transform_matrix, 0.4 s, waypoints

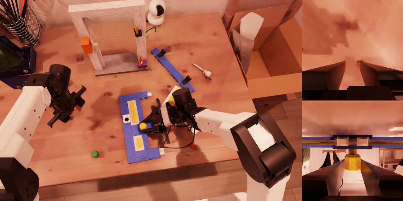R 359 -12 44, -4 94 -34, -100 -4 0, 26. L 447 236 59, 4 2 -100, -70 71 -1, 28. Camera 152 -4 752, 40 -7 -91, -16 -99 0
right matrix: 0.014 -0.999 -0.037 0.359 -0.337 -0.040 0.941 -0.012 -0.941 0.000 -0.337 0.044; gripper: 0.026
left matrix: -0.711 -0.702 0.041 0.447 -0.702 0.712 0.024 0.236 -0.046 -0.012 -0.999 0.059; gripper: 0.028

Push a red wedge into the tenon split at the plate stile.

right matrix: -0.023 -1.000 -0.005 0.361 -0.402 0.005 0.915 -0.017 -0.915 0.023 -0.402 0.026; gripper: 0.000
left matrix: -0.592 -0.806 0.004 0.451 -0.806 0.592 0.008 0.270 -0.009 0.001 -1.000 0.044
